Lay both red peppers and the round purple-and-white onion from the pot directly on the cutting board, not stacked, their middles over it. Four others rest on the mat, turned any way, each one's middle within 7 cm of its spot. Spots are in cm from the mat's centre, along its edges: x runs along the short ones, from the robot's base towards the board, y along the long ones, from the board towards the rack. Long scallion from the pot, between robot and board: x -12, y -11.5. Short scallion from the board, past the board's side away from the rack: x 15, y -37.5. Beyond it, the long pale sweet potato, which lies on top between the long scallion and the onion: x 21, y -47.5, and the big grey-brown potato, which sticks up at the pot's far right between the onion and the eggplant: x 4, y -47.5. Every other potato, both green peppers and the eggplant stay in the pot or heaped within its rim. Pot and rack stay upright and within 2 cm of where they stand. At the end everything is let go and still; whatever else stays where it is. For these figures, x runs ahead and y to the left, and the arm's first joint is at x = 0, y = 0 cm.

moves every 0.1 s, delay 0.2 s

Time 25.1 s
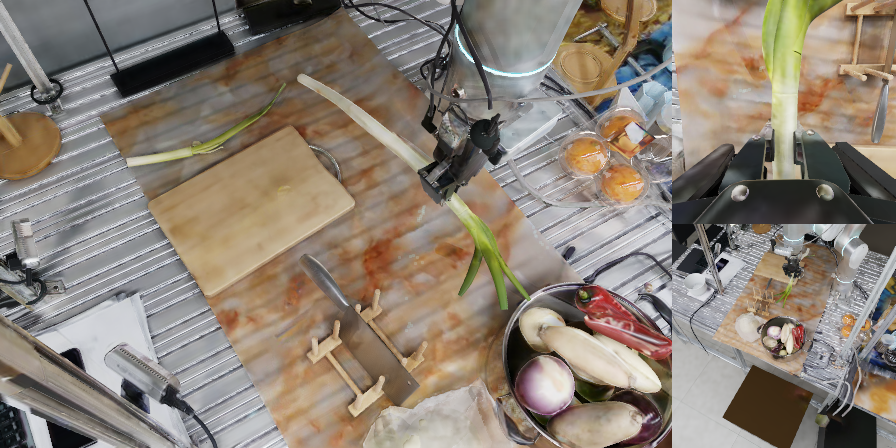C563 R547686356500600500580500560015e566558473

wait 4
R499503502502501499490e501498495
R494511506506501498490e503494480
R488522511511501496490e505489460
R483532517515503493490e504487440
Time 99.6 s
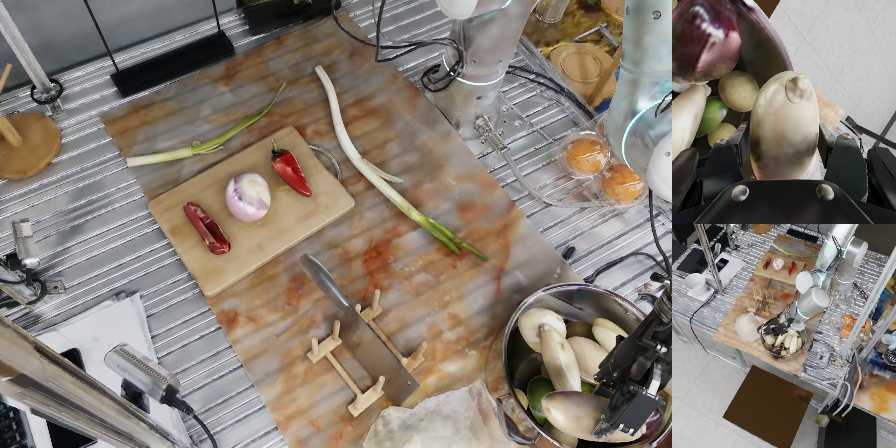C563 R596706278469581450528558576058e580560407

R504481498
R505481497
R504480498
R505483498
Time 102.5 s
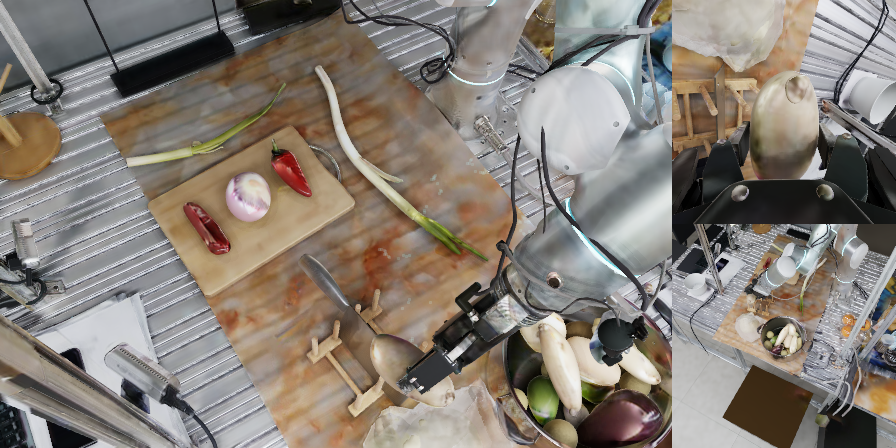C563 R521694295448583478560553559058e566556420

R408501568505522499490e488498515
R418501578504522498490e490498517
R418502602506525496490e492497523
R433501584505521498490e494498517
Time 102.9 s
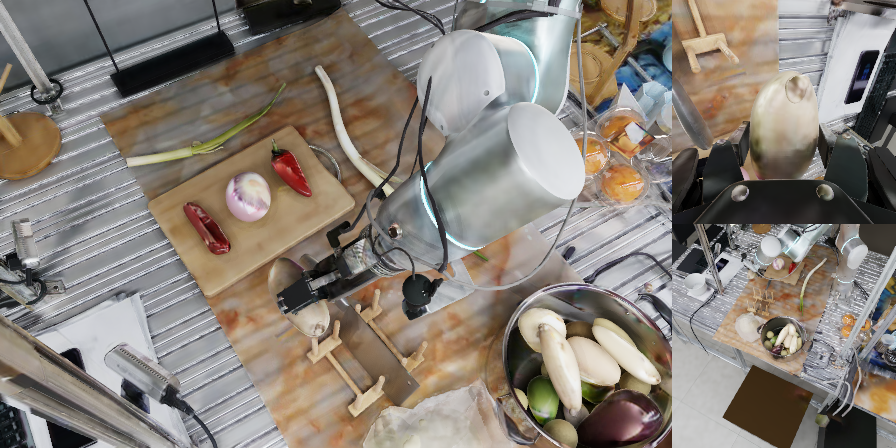C563 R489694321447585498575548545058e562555426

R444501587504520497490e496498517
R452503602505522495490e497498521
R448503628505528494490e499498524
R467504614504524494490e501498521
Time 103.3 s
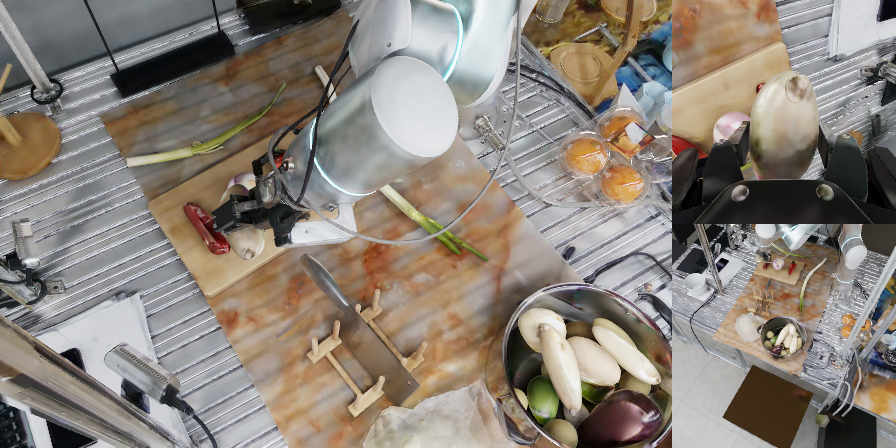C563 R464695361455587522589540522058e560555433

R482502591503520495490e503499517
R491502568502515496490e502499512
R496501539500508497490e502499507
R498500516500503499490e502500503
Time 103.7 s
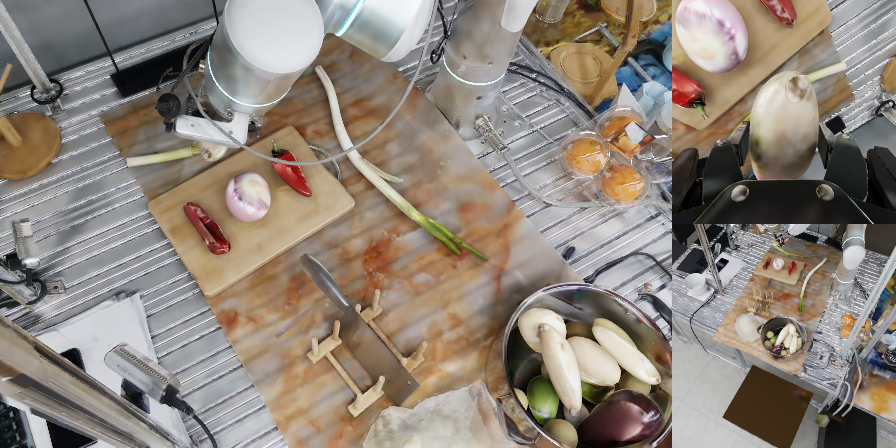C563 R455696399471588536595532497058e560554440

R499500505
R500501502
R500501502
R500501502
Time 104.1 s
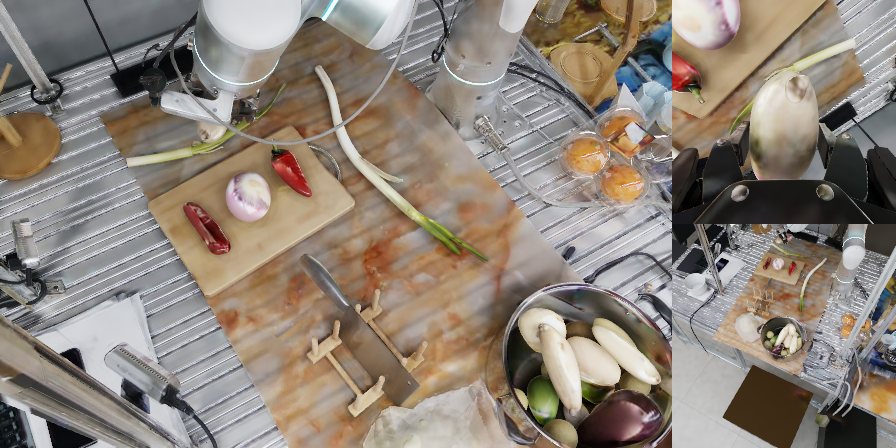C563 R455696402472589537595532495058e561554441

R500501502
R499501502
hold
hold
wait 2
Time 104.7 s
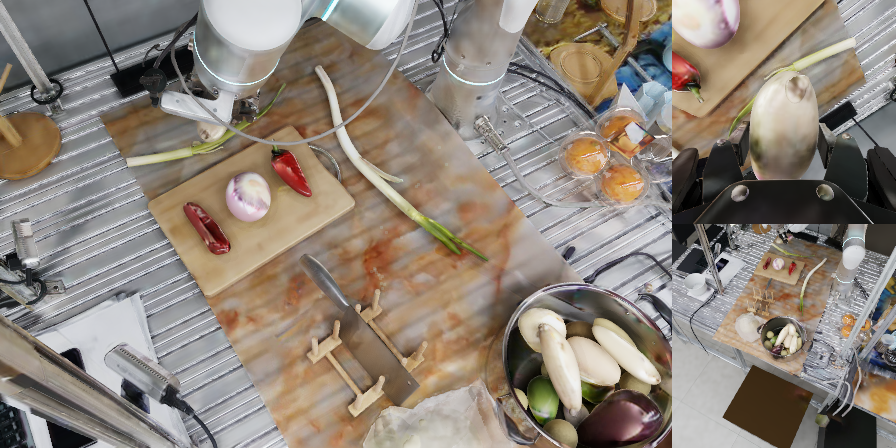C563 R455696402472589537595532495058e559554440

R496507512500503499490e495501497
R486523542501510497490e482503490
R479543582503519494490e465508485
R481558614503526491490e449513486
R491563624502528490490e443517494
R503556612501526492490e448518503
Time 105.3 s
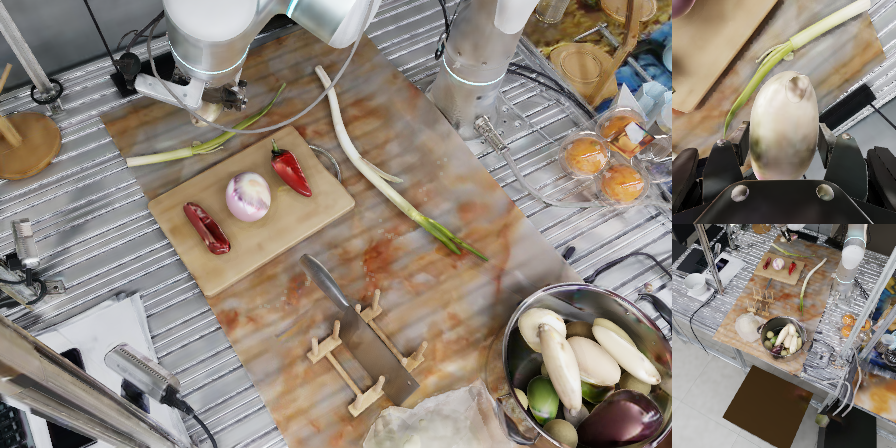C563 R448710427486589542594526476058e550557438

R508539577501518494490e464513507
R506518534501508497490e483507505
R500504505
R497499496
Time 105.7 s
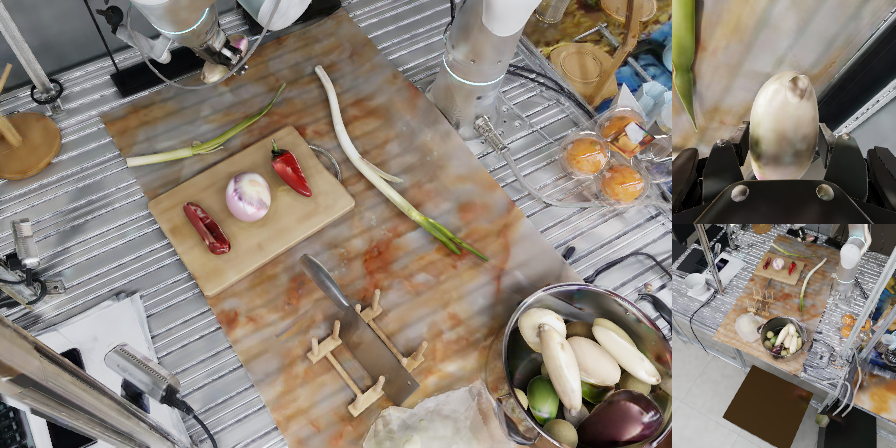C563 R451726460505589545586519453058e535561438

R499499498
hold
hold
hold
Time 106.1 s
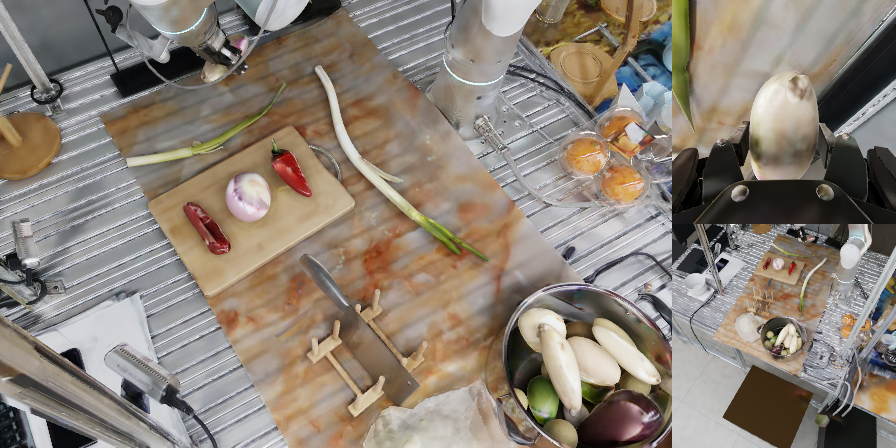C563 R450726458504589545587519454058e534562438

R500506500
R499511500
R501514501
R503513503
R503510503
R502509503
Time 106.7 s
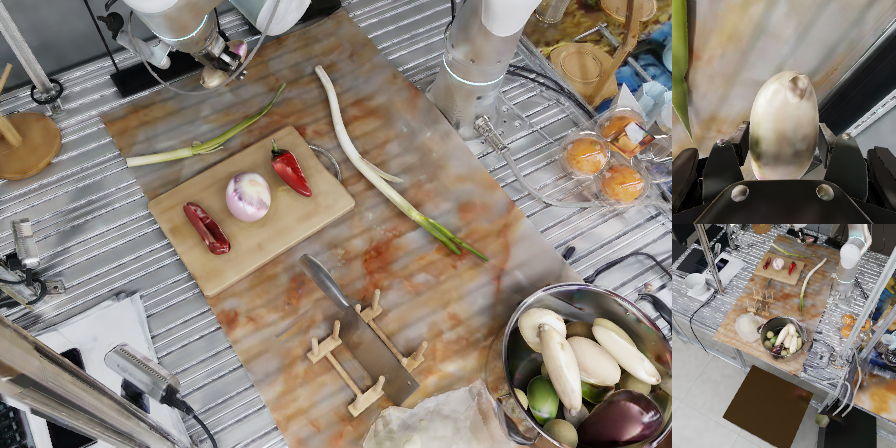C563 R449730458504589545587519454058e532563437

R501509502
R501509502
R502509503
R502508503
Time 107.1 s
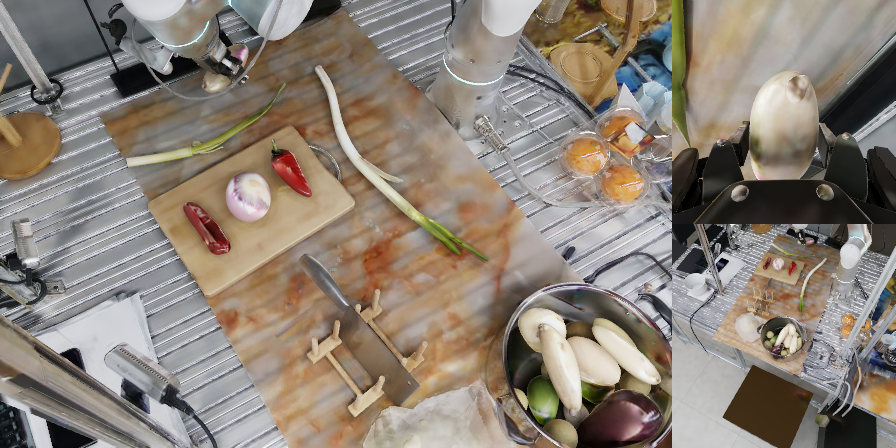C563 R449733458504589545587519454058e530564437

R502507503
R501506502
R501505502
R501505502
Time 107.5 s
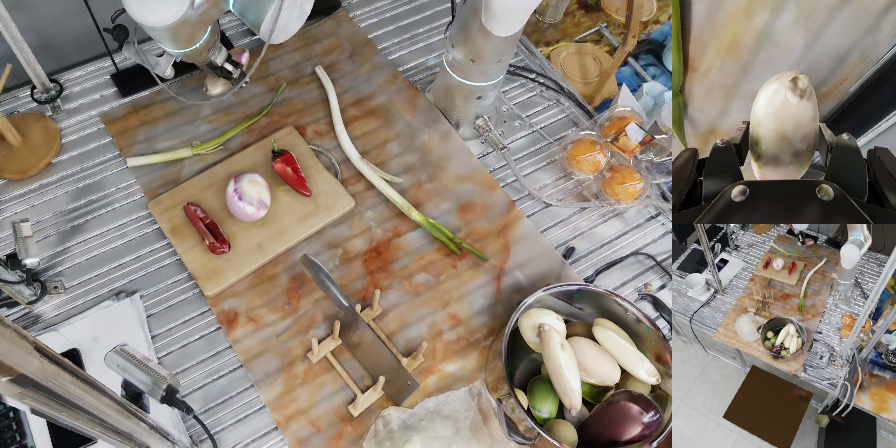C563 R450735458504589545587519454058e528565436

R501505502
R502505502
R502504502
R501504502
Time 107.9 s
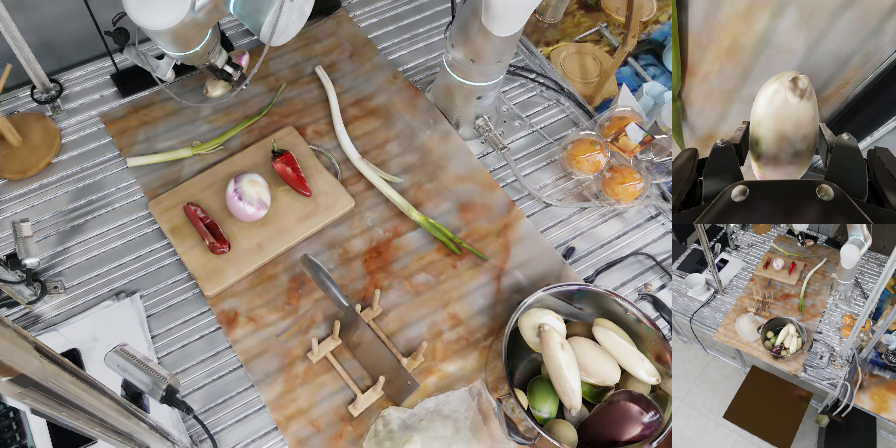C563 R450737458504589545587519454058e527566436

R501504502
R501504502
R501504502
R501503502
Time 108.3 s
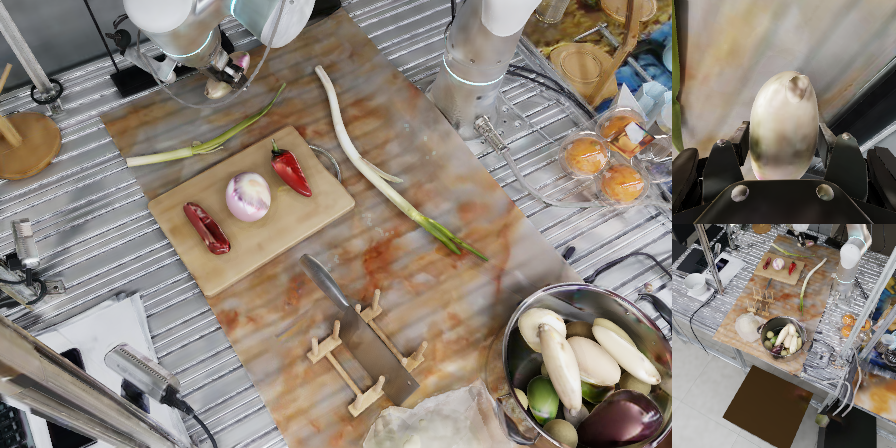C563 R450738458504589545587519454058e526566435

R501504502
R501504501
R501505501
R501504501
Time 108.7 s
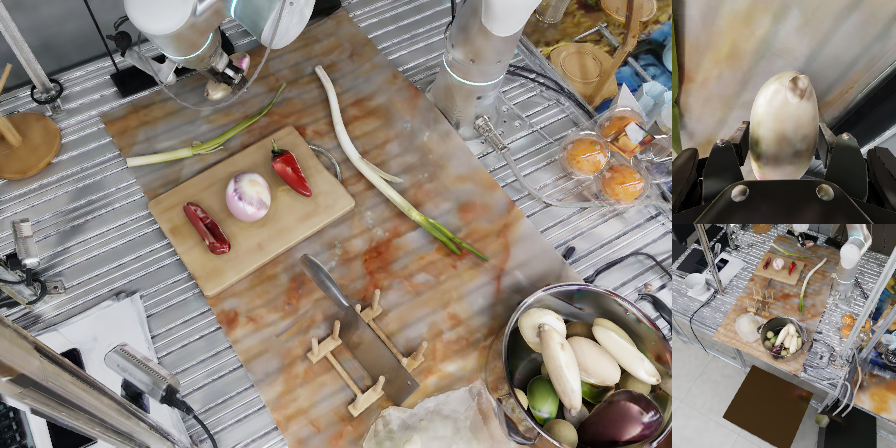C563 R450739458504589545587519454058e525566435

R501503502
R501501502
hold
hold
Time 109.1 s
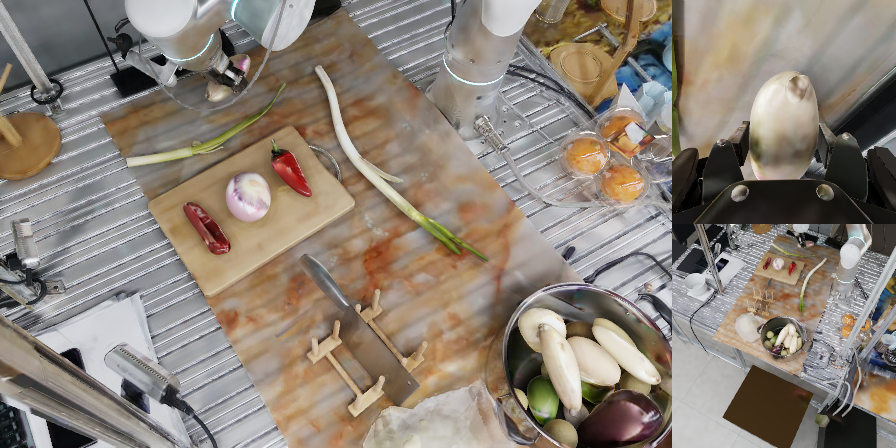C563 R450740458504589545587519454058e524567435

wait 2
R500501501500500500524
R500501500500500500524
R500500500500500500524
R501500500500500500520
R501500500500500500507
